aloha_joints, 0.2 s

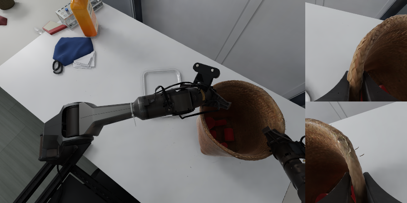R joints -7 90 -74 33 38 -16, 452 -301 255, 71 19 -67, -7 -94 -34, 15. L joints -46 123 -124 20 51 -60, 469 -73 247, 69 -27 -68, -4 -94 33, 14. Camera 157 -50 762, 30 22 -93, 58 -81 0
[-0.811, 2.150, -2.162, 0.358, 0.890, -1.045, 0.14, -0.115, 1.572, -1.287, 0.584, 0.665, -0.288, 0.15]

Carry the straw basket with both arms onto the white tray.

[-0.823, 2.140, -2.197, 0.370, 0.924, -1.033, 0.00, -0.119, 1.546, -1.322, 0.560, 0.702, -0.251, 0.00]
